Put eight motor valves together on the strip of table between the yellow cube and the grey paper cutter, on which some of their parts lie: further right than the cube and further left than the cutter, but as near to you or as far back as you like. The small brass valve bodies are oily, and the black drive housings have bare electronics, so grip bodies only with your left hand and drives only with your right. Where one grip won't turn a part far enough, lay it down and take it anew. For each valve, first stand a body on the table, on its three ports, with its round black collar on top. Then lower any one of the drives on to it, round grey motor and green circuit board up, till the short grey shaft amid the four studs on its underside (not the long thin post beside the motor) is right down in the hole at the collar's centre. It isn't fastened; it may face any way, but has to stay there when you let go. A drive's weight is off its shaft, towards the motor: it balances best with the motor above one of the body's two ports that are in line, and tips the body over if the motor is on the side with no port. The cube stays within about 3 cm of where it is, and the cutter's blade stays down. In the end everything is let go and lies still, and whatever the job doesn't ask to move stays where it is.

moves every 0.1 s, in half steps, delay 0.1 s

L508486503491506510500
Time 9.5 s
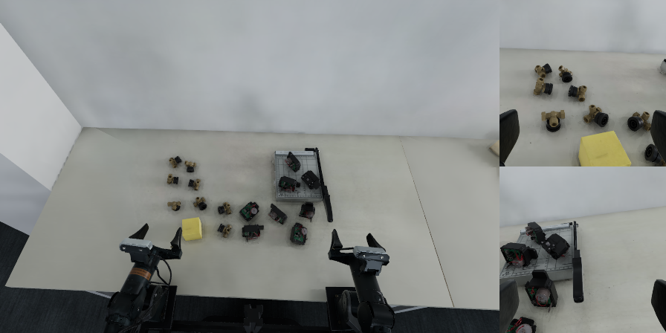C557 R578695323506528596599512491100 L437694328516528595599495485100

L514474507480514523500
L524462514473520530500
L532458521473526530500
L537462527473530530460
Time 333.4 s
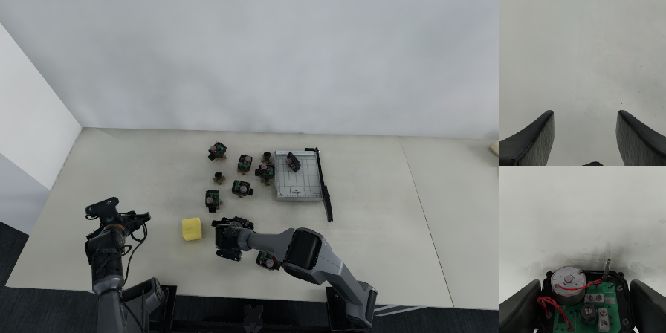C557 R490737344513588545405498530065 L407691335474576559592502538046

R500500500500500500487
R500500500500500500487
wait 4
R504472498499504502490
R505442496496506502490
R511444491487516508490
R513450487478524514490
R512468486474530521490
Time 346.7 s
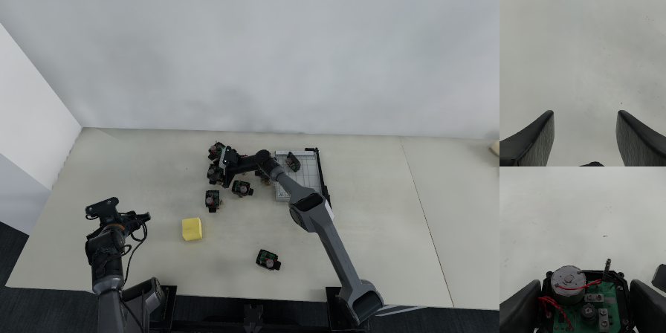C557 R465723398415550516518499598064 L407691335474576559592502538046

R495498497
R497500498
hold
hold
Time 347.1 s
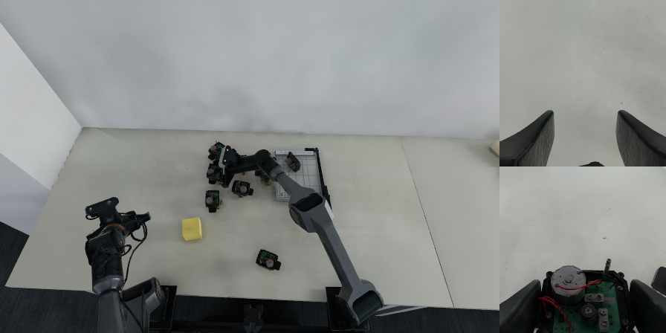C557 R465722398415550516518499598064 L407691335474576559592502538046

hold
hold
R503500502
R509500504
R508500503
R505502503
R505502503
R505502503
R505502503
R505502503
R503502502
R503502502
R503502502
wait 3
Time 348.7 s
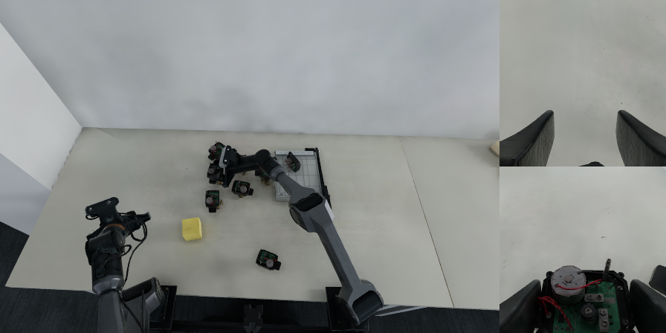C557 R465722398415550516518499598064 L407691335474576559592502538046

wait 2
R501504498
R500508500
R501512498498500499490
R501514498
R501512498
R501512498498500499490
R501510498
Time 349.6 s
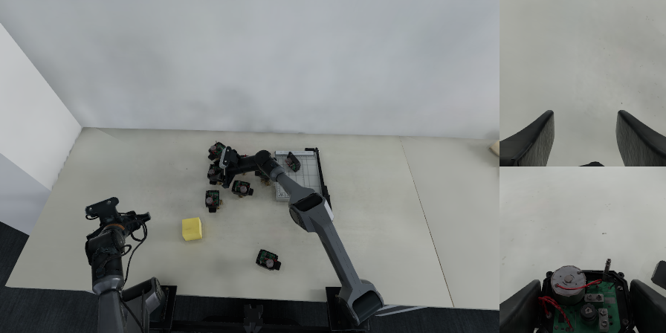C557 R465724398415551516518499598064 L407691335474576559592502538046

R501508498
R500506500
R500506500
R501504498
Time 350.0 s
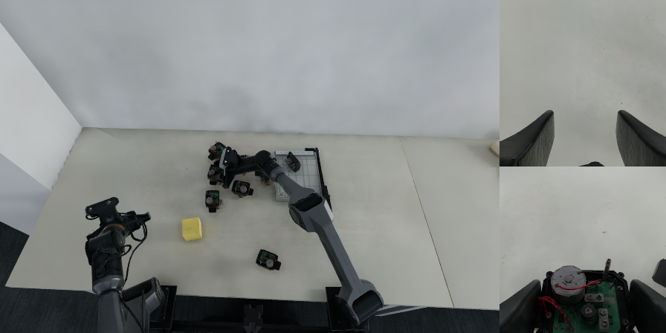C557 R465724398415551516518499598064 L407691335474576559592502538046

R501504498
R501506498
R501504498
R501504498
R501504498
R501504498
R501504498
R501504498
R501504498
hold
R500500500
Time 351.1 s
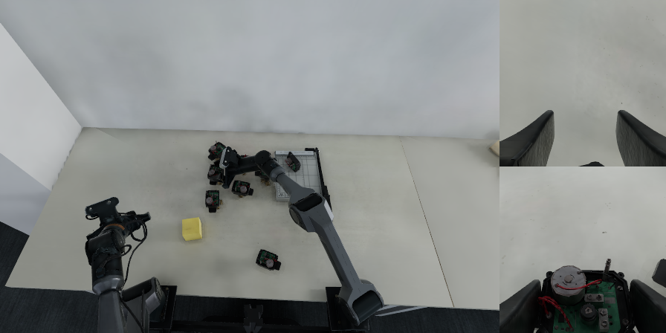C557 R465724398415551516518500598064 L407691335474576559592502538046

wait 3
R500500500500500500516
R500500500500500500516
R500500500500500500511
hold
